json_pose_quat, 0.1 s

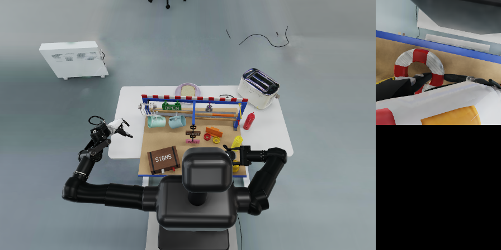R 255 -60 41, -10 -16 -98, -21 97 -14, 16, tips -44 122 187, -51 169 198, -51 123 149, -71 125 142, -93 128 136. L 381 373 270, 4 -73 -68, 85 38 -37, 89, tips -1 111 174, -4 221 178, 17 140 131, 32 150 122, 53 158 115. Camera -172 33 1299, 51 1 -86, 3 -100 0
{"right": {"position": [0.255, -0.060, 0.041], "rotation": [0.056, 0.101, -0.991, 0.074], "gripper": 0.016, "thumb": [-0.044, 0.122, 0.187], "index": [-0.051, 0.169, 0.198], "middle": [-0.051, 0.123, 0.149], "ring": [-0.071, 0.125, 0.142], "little": [-0.093, 0.128, 0.136]}, "left": {"position": [0.381, 0.373, 0.270], "rotation": [0.207, 0.439, 0.805, -0.340], "gripper": 0.089, "thumb": [-0.001, 0.111, 0.174], "index": [-0.004, 0.221, 0.178], "middle": [0.017, 0.140, 0.131], "ring": [0.032, 0.150, 0.122], "little": [0.053, 0.158, 0.115]}}

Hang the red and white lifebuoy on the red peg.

{"right": {"position": [0.254, -0.061, 0.050], "rotation": [0.056, 0.103, -0.990, 0.075], "gripper": 0.000}, "left": {"rotation": [0.207, 0.440, 0.805, -0.339], "gripper": 0.093}}
